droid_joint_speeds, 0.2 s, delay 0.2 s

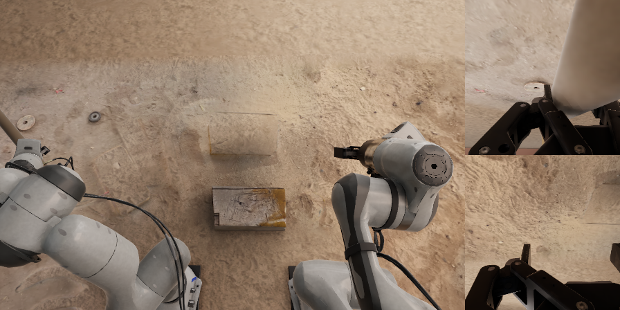R joints -5 -63 -8 -160 -4 126 -6, 349 -315 405, 48 -1 -87, 2 100 0, 87. L joints 52 30 9 -119 47 195 -40, 441 822 151, 44 51 -73, -75 66 1, 44. Camera 0 10 1162, 41 3 -91, 1 -100 -3

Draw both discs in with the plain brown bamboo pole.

[0.00, 0.00, 0.00, 0.00, 0.00, 0.00, 0.00, 0.00, -0.04, 0.18, -0.10, 0.12, -0.06, -0.16, -0.05, 0.97]
